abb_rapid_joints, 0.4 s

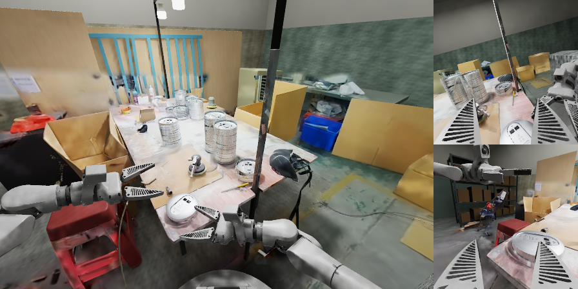R joints -64 -27 -38 -82 19 11 42, 306 134 60, 28 95 -17, 96 -28 0, 119. L joints 80 50 -10 -84 -35 -17 -68, 369 252 218, 50 -84 -19, -85 -45 -26, 119. Base. Camera -118 26 640, 87 1 -50, 0 -100 -1
T_ROB_R: MoveAbsJ [-64.2,-27.0,-37.6,-82.0,19.2,11.2,41.8], vmax, fine, tool0;
T_ROB_R: g_MoveTo 118.7;
T_ROB_L: MoveAbsJ [80.0,49.9,-9.6,-84.1,-35.0,-17.2,-68.1], vmax, fine, tool0;
T_ROB_L: g_MoveTo 118.6;
Set_base [0.0,0.0,0.0];

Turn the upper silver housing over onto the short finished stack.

T_ROB_L: g_MoveTo 118.5;
Set_base [19.6,-4.4,-0.4];
